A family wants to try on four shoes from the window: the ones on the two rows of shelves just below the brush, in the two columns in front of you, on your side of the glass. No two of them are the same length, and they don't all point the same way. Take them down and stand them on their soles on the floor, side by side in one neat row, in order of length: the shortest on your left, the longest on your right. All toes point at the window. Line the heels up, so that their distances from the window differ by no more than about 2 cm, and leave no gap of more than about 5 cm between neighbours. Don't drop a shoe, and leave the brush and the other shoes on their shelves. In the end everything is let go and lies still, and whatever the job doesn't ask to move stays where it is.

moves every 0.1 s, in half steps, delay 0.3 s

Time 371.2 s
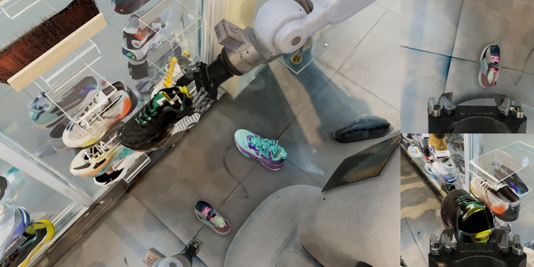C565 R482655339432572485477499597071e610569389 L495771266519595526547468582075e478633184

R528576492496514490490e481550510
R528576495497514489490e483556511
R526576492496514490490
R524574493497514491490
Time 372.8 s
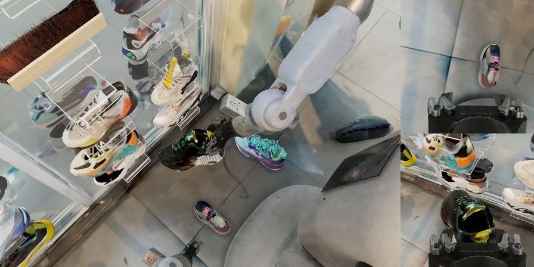C565 R499711338449586507523506597071e592603391 L495771266519595526547468582075e478633184

R520574497497514491490
R524576499499514490490
R523576500499516490490e500564480
R524576499497516491490e506566480
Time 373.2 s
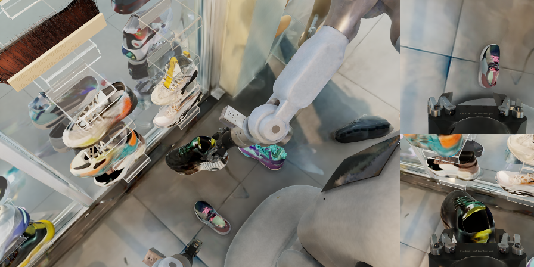C565 R503727338455589511536507593071e590615388 L495771266519595526547468582075e478633184

R524578499496514490490
R521576499496514490490
R518574499497516491490
R521576499497516491490e503560472
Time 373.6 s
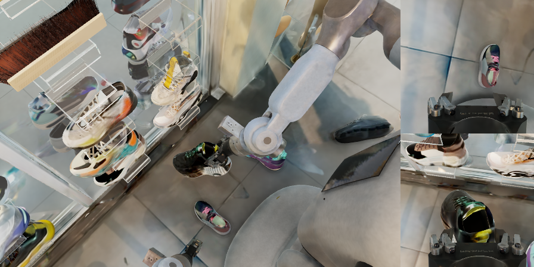C565 R506741339462591514547506588071e589626384 L495771266519595526547468582075e478633184

R518558499499510493490e506548477
R520558500499510493490
R517566497497514491490
R523578497497516489490
